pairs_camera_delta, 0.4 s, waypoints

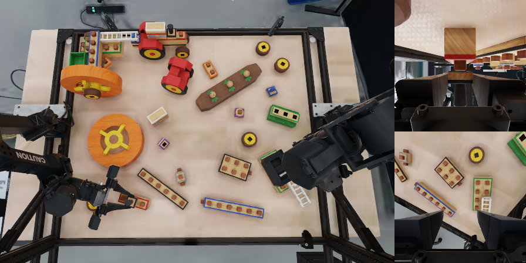R 212 65 550, -15 29 94, 87 -40 27, 51. L -212 216 722, 89 33 31, 29 -94 19, 31. Camera 805, 0 -20 -98

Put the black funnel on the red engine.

R: position x=+0 y=+0 z=+0 rotation rx=+0.0 ry=-0.1 rz=-0.1 grip=+1 | L: position x=+0 y=+0 z=+5 rotation rx=+0.2 ry=+0.0 rz=+0.0 grip=-31
